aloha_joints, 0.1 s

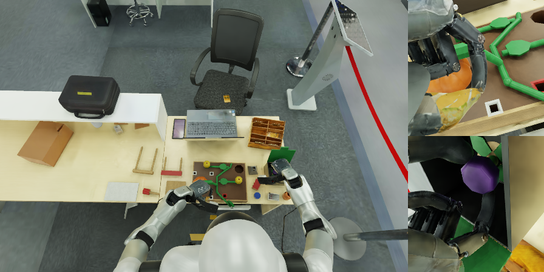R joints -36 -35 28 -72 66 30 -3, 452 -384 70, 2 -22 -98, 95 30 -4, 33, tips 27 108 126, 18 149 137, 2 107 74, -20 110 78, -39 109 74. L joints -31 10 -44 -92 -43 -39 2, 312 16 133, -26 -30 -92, -84 53 7, 0, tips 56 -122 107, 53 -130 124, 28 -105 68, 7 -114 72, -12 -119 68. Camera 79 48 1291, 46 -1 -89, -4 -100 -1
[-0.544, 0.174, -0.763, -1.612, -0.755, -0.685, 0.032, 0.00, 0.056, -0.122, 0.107, 0.053, -0.130, 0.124, 0.028, -0.105, 0.068, 0.007, -0.114, 0.072, -0.012, -0.119, 0.068, -0.631, -0.606, 0.497, -1.254, 1.153, 0.526, -0.047, 0.36, 0.027, 0.108, 0.126, 0.018, 0.149, 0.137, 0.002, 0.107, 0.074, -0.020, 0.110, 0.078, -0.039, 0.109, 0.074]

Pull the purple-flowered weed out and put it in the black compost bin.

[-0.544, 0.174, -0.763, -1.612, -0.755, -0.685, 0.032, 0.00, 0.056, -0.122, 0.107, 0.053, -0.129, 0.124, 0.028, -0.105, 0.068, 0.007, -0.114, 0.072, -0.012, -0.119, 0.068, -0.632, -0.603, 0.502, -1.248, 1.155, 0.522, -0.053, 0.00, 0.027, 0.108, 0.126, 0.018, 0.149, 0.136, 0.002, 0.107, 0.074, -0.020, 0.110, 0.078, -0.039, 0.109, 0.074]
